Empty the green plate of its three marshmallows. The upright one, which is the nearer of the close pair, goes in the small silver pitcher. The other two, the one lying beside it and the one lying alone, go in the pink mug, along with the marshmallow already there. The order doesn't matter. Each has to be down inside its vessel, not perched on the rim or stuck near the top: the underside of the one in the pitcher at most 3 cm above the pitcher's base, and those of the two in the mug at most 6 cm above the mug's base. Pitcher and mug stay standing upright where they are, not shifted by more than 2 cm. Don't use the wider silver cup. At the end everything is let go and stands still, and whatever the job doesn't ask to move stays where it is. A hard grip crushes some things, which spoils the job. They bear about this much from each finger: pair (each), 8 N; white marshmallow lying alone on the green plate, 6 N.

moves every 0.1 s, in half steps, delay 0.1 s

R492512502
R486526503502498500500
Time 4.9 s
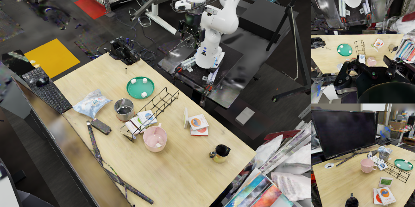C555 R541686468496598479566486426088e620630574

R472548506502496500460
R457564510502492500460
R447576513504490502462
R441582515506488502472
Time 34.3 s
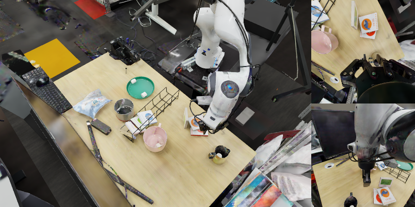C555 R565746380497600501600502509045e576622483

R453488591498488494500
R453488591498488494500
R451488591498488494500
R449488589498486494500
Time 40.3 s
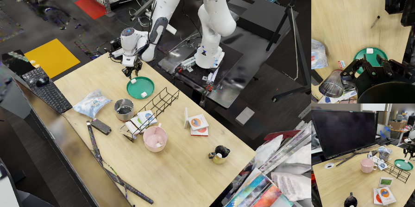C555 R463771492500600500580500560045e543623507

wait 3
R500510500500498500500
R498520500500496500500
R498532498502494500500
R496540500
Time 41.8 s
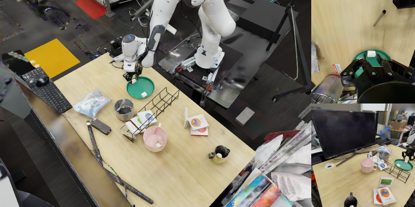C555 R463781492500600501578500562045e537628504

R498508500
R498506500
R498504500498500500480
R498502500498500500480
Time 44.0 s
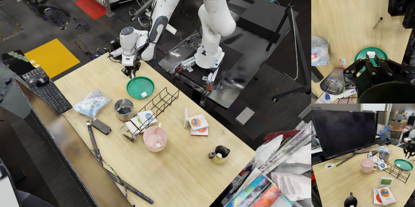C555 R462769491499600500577500563025e544622508

R508492502
R504496502
hold
hold
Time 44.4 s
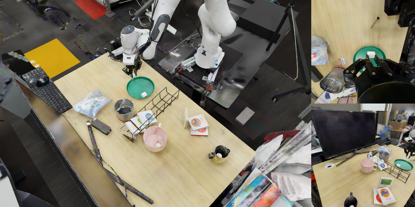C555 R464767492500600500578500562025e546621509

R496504500
R496504498
R496504498
R496504498
R496502498
R496504498
R496504498
R496502500
R496502500
R496502500
R496502500
R496502500
R496502500
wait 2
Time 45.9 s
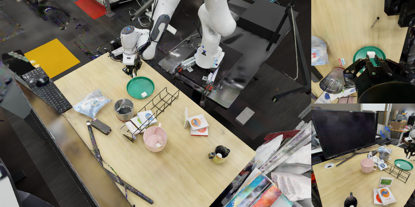C555 R464767492500600501578499562025e545621509

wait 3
R500486498
R500472496498498500500
R505446484498496500500
R513424475498494498500
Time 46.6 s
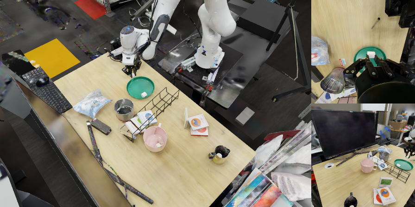C555 R463767491500600501578500563025e546621509

R525412453498494498500
R536410436498494498500
R542424424500492498500
R547438419500492498500
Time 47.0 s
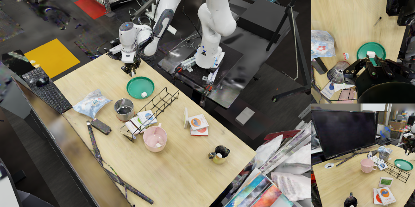C555 R464756485500600500576500566025e551617511

R547454417500492498500
R545464418500492498500
R543470418500492498500
R541472418500492498500
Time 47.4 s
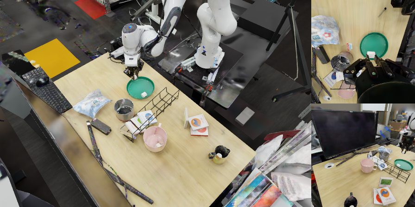C555 R469750471499600500572500569025e556615510

R541474418500492498500
R541474418500492498500
R539476416500492498500
R539478416500490498500
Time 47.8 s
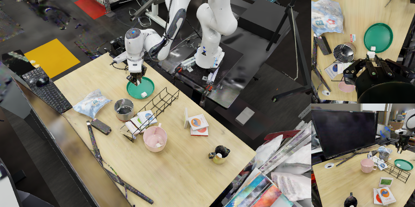C555 R474748458499600500569500572025e558615508

R537482416500490498500
R537488416502490498500
R535494416502490498500
R533500414502490498500
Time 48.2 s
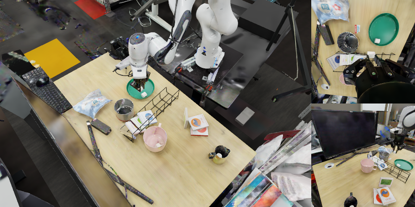C555 R480745444499600499565501576025e559615506

R531502412502490498500
R531504412502492498500
R529504412504492498500
R529502410504492498500
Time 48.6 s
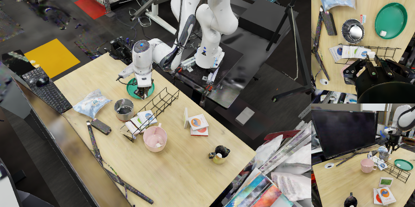C555 R485745431499600499561501579025e559617501

R529502410502490498500
R529502408502490498500
R529502410502492498500
R529504410504492498500
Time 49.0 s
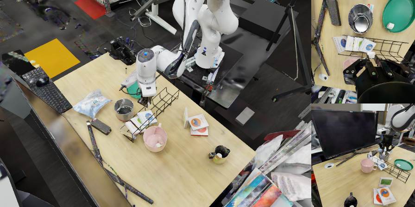C555 R489745417499600499557501582025e558620496

R529504410504492498500
R529504408502492498500
R529508408502492498500
R527510407502494498500
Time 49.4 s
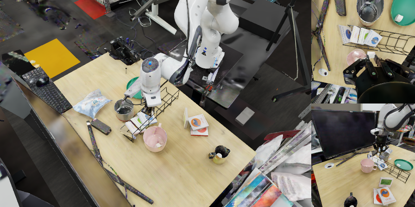C555 R494745404500600499554501584025e557624490

R527518407502494498500
R527524407502494498500
R525536415
R522544425
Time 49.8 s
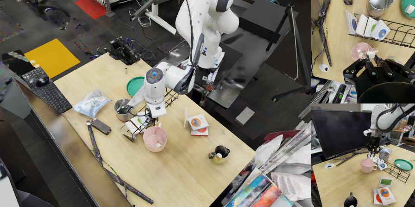C555 R499747391500600499551501586025e556629483

R515556441
R513566453
R506572468
R501576476
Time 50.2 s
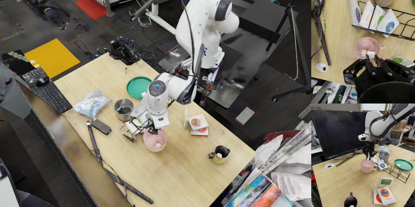C555 R502755384501600500551499586025e554635477

R499578480
R497580482
R499570484
R499558484
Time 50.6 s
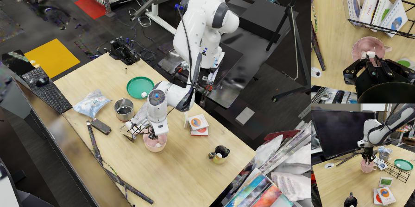C555 R502766383501600502551498586025e552641472

R499544484
R499532484
R499522484
R499514486
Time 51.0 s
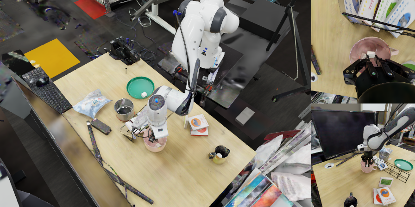C555 R502773383501600502551498586025e551645470

R501508486498500502508
R501506486498500502508
R501504488498500502506
R503504488
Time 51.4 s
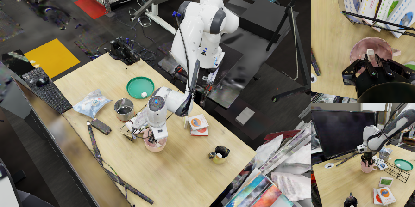C555 R502774382501600502551498586033e550646470

R503504490
R503502490
R504490494
R506478500
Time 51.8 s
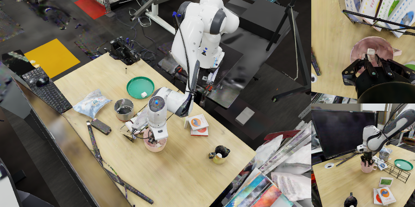C555 R502775382501600501551498586033e550646469

R504452502
R504426506
R504406508
R507394514
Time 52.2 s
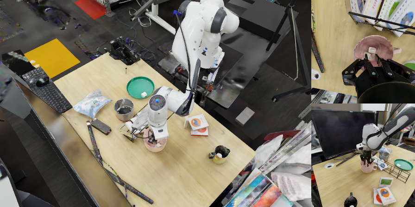C555 R501770380500600499551501586033e551645470

R511406521
R513422525
R512452527
R514474527
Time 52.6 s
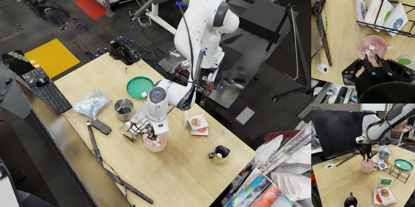C555 R501757378499600499551502586033e553639473

R514490527
R514494527
R512494527
R513492525
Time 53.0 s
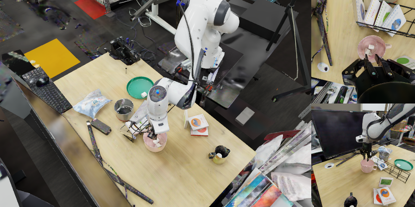C555 R501756379499600499551501586033e553638474

R511490521
R507488516
R503490510
R502496506
